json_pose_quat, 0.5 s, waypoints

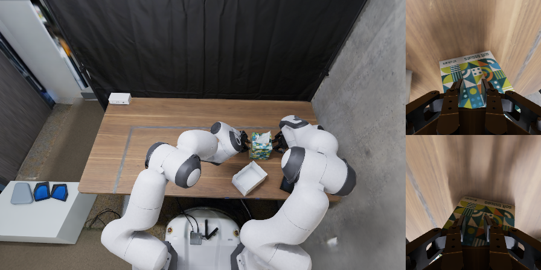R 594 -400 86, 30 43 -85, -95 6 -31, 28. L 588 -250 89, 19 -62 -76, 95 -8 29, 28. Camera -128 -2 1236, 56 1 -83, 2 -100 0
{"right": {"position": [0.594, -0.400, 0.086], "rotation": [0.270, -0.684, 0.676, 0.045], "gripper": 0.028}, "left": {"position": [0.588, -0.250, 0.089], "rotation": [0.318, 0.721, 0.601, -0.136], "gripper": 0.028}}

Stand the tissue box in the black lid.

{"right": {"position": [0.587, -0.375, 0.094], "rotation": [0.262, -0.685, 0.678, 0.038]}, "left": {"position": [0.594, -0.278, 0.089], "rotation": [0.323, 0.715, 0.606, -0.131]}}
